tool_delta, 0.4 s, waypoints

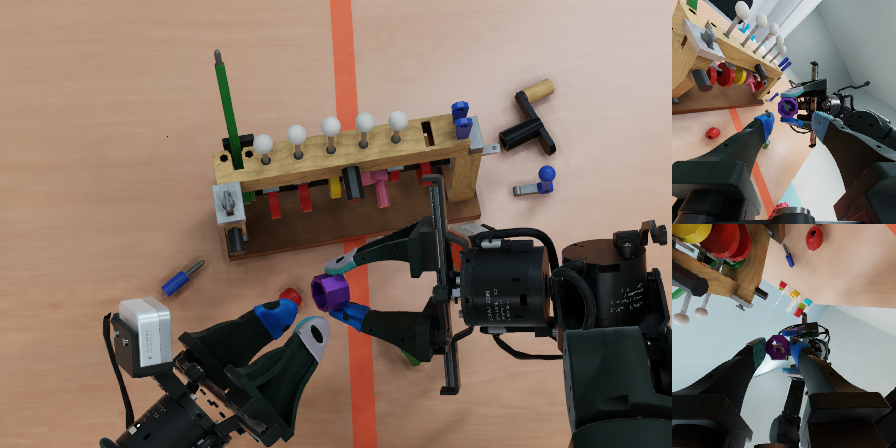R 4 788 194, -96 28 6, 11 54 -84, 26. L -27 777 166, 71 5 71, 48 -76 -43, 43. Camera 918, 0 95 30, 100 0 0

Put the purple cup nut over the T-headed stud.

R499500500500500500474 L501496509499500500499
